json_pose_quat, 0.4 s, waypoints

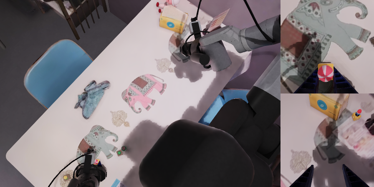R 294 -503 169, 45 -36 -82, -63 -78 0, 49. L 307 139 14, 31 -45 -84, -83 -56 0, 23. Camera 148 23 1115, 18 -22 -96, -78 -63 0
{"right": {"position": [0.294, -0.503, 0.169], "rotation": [0.098, 0.900, -0.319, 0.283], "gripper": 0.049}, "left": {"position": [0.307, 0.139, 0.014], "rotation": [0.134, 0.847, -0.448, 0.253], "gripper": 0.023}}

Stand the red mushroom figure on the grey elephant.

{"right": {"position": [0.295, -0.503, 0.168], "rotation": [0.097, 0.899, -0.319, 0.283]}, "left": {"position": [0.307, 0.139, 0.028], "gripper": 0.000}}
